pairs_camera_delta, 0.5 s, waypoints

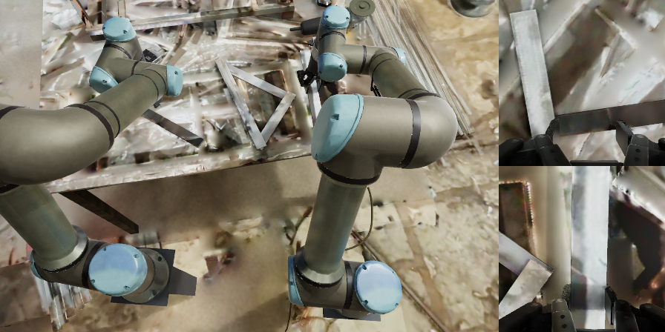R 226 -276 1148, -1 39 92, 100 -7 4, 38. L -343 -227 1105, -2 39 92, 77 59 -24, 65. Camera 1017, 1 -39 -92

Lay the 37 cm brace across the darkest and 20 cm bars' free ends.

R: position x=-180 y=+11 z=-10 rotation rx=+0.2 ry=-3.3 rz=-7.9 grip=-38 | L: position x=-174 y=+23 z=-13 rotation rx=-0.2 ry=+14.9 rz=+34.7 grip=-1
